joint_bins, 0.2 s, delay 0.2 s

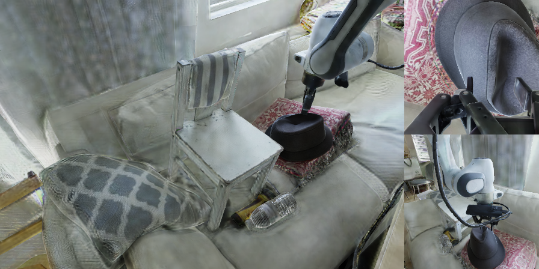R joints -23 44 -2 -121 -6 167 -39, 511 -230 275, 2 -5 -100, -36 93 -5, 54. Camera 267 587 865, 52 -52 -68, -74 -67 -5

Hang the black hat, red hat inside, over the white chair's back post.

129 132 128 131 128 130 128 157
